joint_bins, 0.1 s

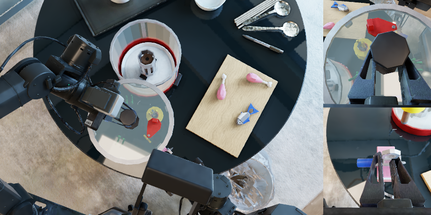R joints 61 99 -20 -71 -8 -25, 241 4 166, 45 78 -43, 87 -50 -1, 9. L joints -23 81 -82 46 -42 69, 292 118 293, -8 -82 -57, -100 9 1, 26. Camera 239 19 960, 15 6 -99, 34 -94 0

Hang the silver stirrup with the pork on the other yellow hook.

129 127 126 131 128 127 10 128 128 128 128 128 128 0
